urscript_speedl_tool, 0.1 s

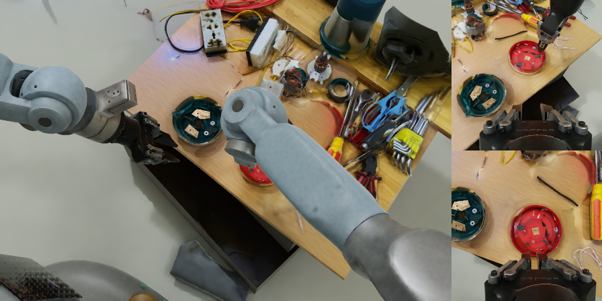R 59 1006 362, 5 99 13, 94 -1 -34, 11. L -98 961 365, 53 85 4, 17 -7 -98, 31. Camera 1098, 0 93 36, 100 0 0

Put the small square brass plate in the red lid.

speedl(in_tool([-0.130, 0.206, -0.070, 0.00, 0.02, 0.01]), a=5) # right
rq_move(229) # right
speedl(in_tool([0.068, 0.191, 0.224, -0.62, -0.68, 0.58]), a=5) # left
rq_move(179) # left
